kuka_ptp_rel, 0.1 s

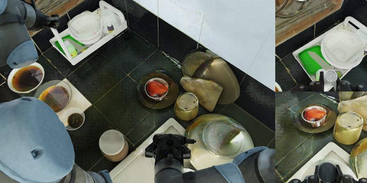R joints 14 -69 -150 -63 48 -250, 253 -24 114, 69 1 -72, -1 -100 -3, 30. L joints -62 -92 -111 -36 73 14, 625 392 277, 57 -3 -82, 11 -99 11, 19. Camera 11 -6 887, 49 10 -87, 5 -100 -9

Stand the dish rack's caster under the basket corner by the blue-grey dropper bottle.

R: PTP_REL {A1 -4.84, A2 -3.66, A3 2.02, A4 7.11, A5 2.17, A6 -0.34}
R: GRIP(0.0)
L: GRIP(0.0)
